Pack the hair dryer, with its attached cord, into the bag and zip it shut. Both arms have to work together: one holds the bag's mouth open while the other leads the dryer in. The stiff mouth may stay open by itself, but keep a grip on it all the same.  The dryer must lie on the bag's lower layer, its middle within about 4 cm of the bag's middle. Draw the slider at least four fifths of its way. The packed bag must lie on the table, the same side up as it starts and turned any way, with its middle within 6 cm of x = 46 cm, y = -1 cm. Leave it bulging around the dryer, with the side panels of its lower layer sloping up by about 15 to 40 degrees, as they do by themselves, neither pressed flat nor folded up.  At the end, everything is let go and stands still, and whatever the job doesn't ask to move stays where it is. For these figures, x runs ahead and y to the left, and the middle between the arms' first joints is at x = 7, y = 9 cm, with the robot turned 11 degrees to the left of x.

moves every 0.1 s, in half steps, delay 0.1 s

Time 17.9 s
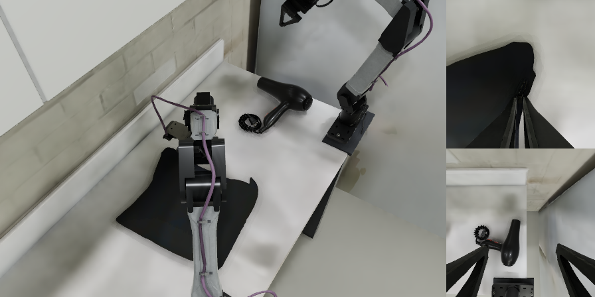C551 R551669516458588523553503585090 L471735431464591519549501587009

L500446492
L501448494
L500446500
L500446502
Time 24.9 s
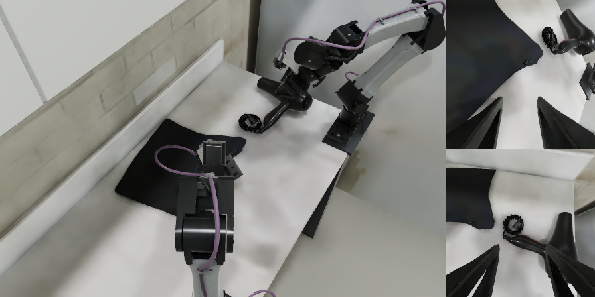C551 R542701468437573526537499593059 L503728414517568572580448531047

R457540427512524542494 L484444501542434457500
R451540430509522543491 L481448498542432457505
R445538429507518546494 L479450498542430457500
R444534442502518540500 L477454496542430457505
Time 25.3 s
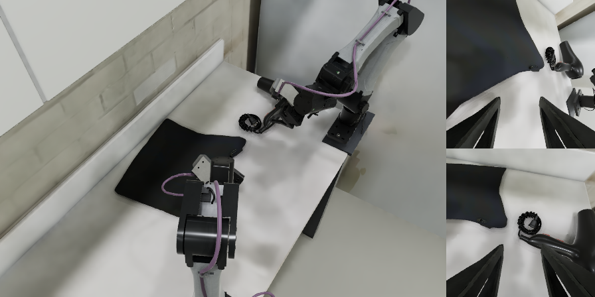C551 R537713453432565533539494592048 L502729410505558581557432545052

R442532446498514533500 L475460495542430457500
R440528455497514527500 L472472491538430456500
R435526452496510523500 L471482487536430456500
R431526449496508521500 L471490487534430457500
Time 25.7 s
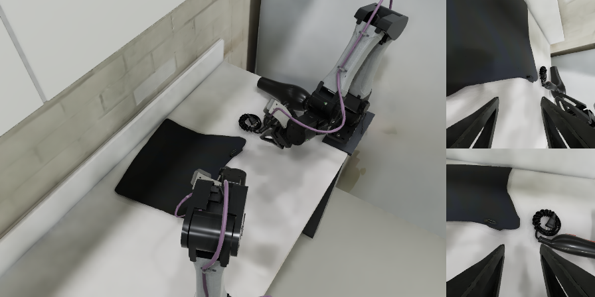C551 R531724445429559538543494590047 L500728408489547587529417548056

R431530449496506519500 L473496487535432458500
R436530456497506517500 L474502491531440463500
R442526463499504516500 L476504493528446468500
R454514474499504515500 L477498496526456477500
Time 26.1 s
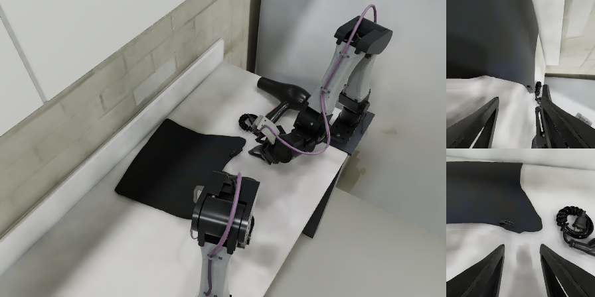C551 R522732437427558537544497590047 L499732406473542587502410544056

R464508483500504512500 L484490499523464481500
R474498493502504512500 L489478504520476488500
R482494500504504509500 L491474506517482493500
R489492504505504507500 L493476505513488495500
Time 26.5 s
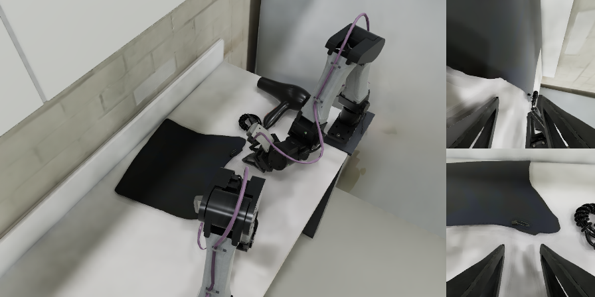C551 R518735433426557535544501590047 L497735405465540585489408538056

R491492508507504507500 L495478505510490498500
R491492508507504507500 L497482505508492498500
R491492508507504505500 L497482505508492500500
R493492507507504505500 L498484502506494501500
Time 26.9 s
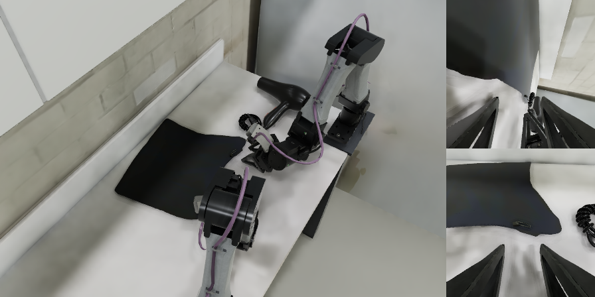C551 R518735433425556536544501590047 L496734405463538585487407535056

R495494505505504503500 L498488500
R499498506 L498492500
R501500504 L500494502
R503502504 L500494502
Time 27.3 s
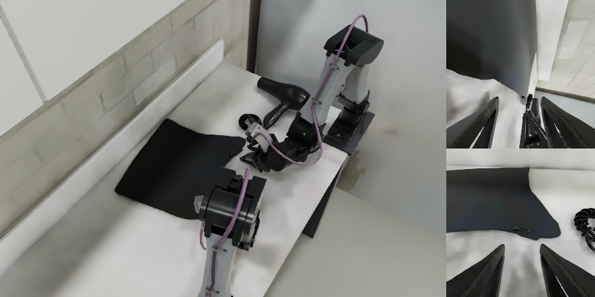C551 R516733433424553538545501589047 L496733405461536585486407534056

L502494502
L502496502
L502496502
L502496502
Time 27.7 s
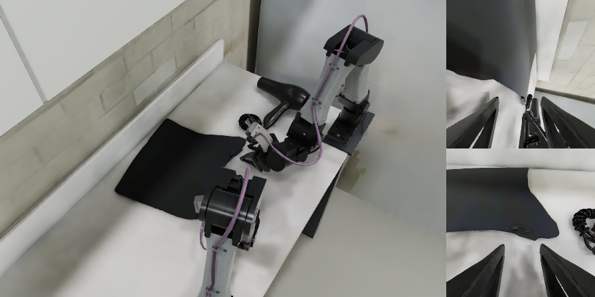C551 R517734434425553539545500589047 L496732405461536585486407533056

L502496502
L502496502
L502496502
hold
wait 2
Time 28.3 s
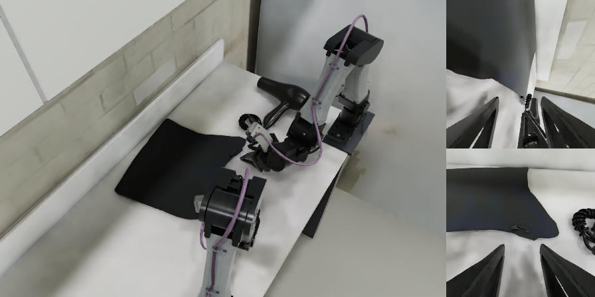C551 R517734434425553539545499589047 L496732405461536585486407533056

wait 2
R488510502 L498506502
R476520505 L495510507
R464526505 L492516510
R460526502 L490522510498498500500
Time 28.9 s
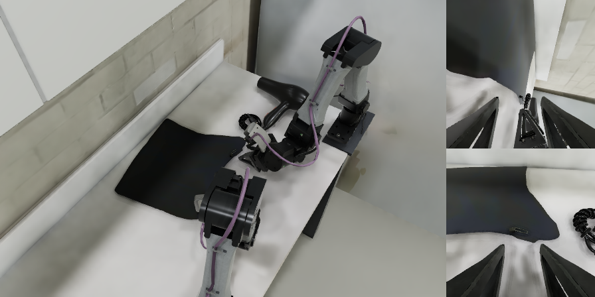C551 R515736435426553541547499588047 L496731406461535585486406532056

R461516498496494501500 L489532508
R462510495496492503500 L485538507492498502500
R464508495496492503500 L484534503494498501500
R465508497496492501500 L488528500495498503500
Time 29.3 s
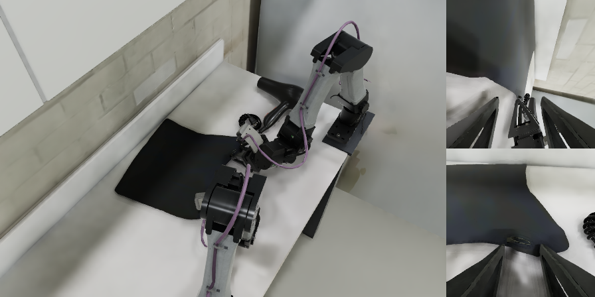C551 R510739438426553541548498588047 L496732408461534586485406531056

R474504493496492501500 L491524498495500503500
R482500491496494501500 L491522496495500503500
R491498485496494501500 L491522496493500504500
R493500487496494501500 L491524496493500504500
